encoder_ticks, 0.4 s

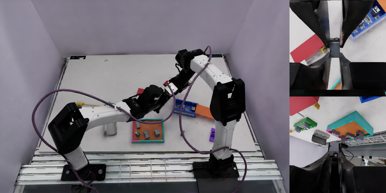R joints 17 114 102 -78 -26 65, 320 -96 157, -14 42 -90, -75 -64 -18, 19. L joints -55 98 64 1 -11 6, 302 -70 141, 63 -57 -53, -74 -64 -19, 19. Camera -172 7 881, 56 1 -83, -2 -100 -2
2245,3348,3207,1162,1748,2782,19,1420,3163,2778,2064,1921,2114,19

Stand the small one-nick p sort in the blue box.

2245,3348,3205,1159,1747,2775,0,1421,3160,2773,2068,1924,2110,35
